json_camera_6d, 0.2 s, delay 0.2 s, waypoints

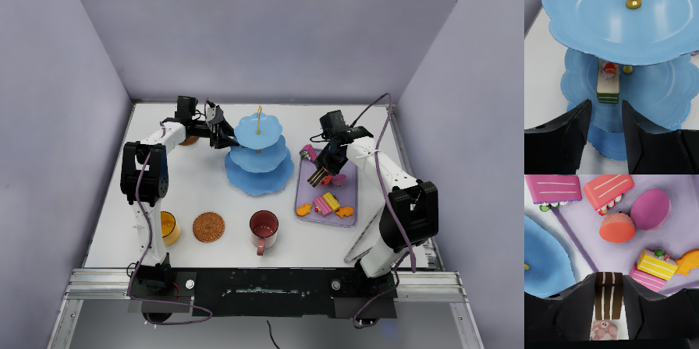R 209 -18 962, 9 16 98, 77 62 -17, 31. L -90 -127 1004, 99 7 15, 2 88 -48, 37. Camera 933, 2 -52 -86
{"right": {"position": [0.209, -0.018, 0.962], "rotation": [0.635, -0.769, 0.068, 0.767, 0.618, -0.172], "gripper": 0.031}, "left": {"position": [-0.090, -0.127, 1.004], "rotation": [0.167, -0.476, -0.863, 0.016, 0.877, -0.481], "gripper": 0.037}}

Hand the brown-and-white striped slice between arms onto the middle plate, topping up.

{"right": {"position": [0.149, 0.058, 0.912], "rotation": [0.795, -0.133, 0.592, 0.408, 0.839, -0.359], "gripper": 0.000}, "left": {"position": [-0.134, -0.131, 0.974], "rotation": [0.142, -0.470, -0.871, 0.006, 0.881, -0.474], "gripper": 0.039}}
